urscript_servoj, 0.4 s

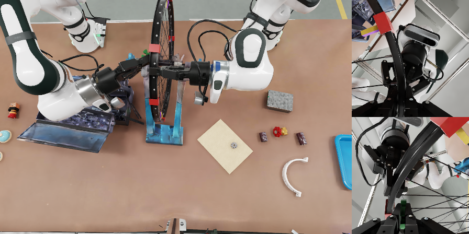R joints 9 17 10 -103 87 80 -12, 449 -76 490, -48 87 9, -30 -6 -95, 10. L joints -46 13 12 -105 -107 114 -9, 489 -54 490, -8 -100 -1, 64 -6 77, 13. Camera 842 25 1062, -33 -2 -94, 0 100 -1
servoj([0.1524, 0.2952, 0.1763, -1.8036, 1.5254, 1.4026, -0.2139]) # right
rq_move(227) # right
servoj([-0.8017, 0.2320, 0.2034, -1.8370, -1.8601, 1.9980, -0.1544]) # left
rq_move(217) # left

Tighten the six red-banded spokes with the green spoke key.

servoj([0.1718, 0.2774, 0.1818, -1.8211, 1.5385, 1.4275, -0.2126]) # right
rq_move(255) # right
servoj([-0.7838, 0.2656, 0.2133, -1.8073, -1.8340, 1.9502, -0.1929]) # left
rq_move(254) # left
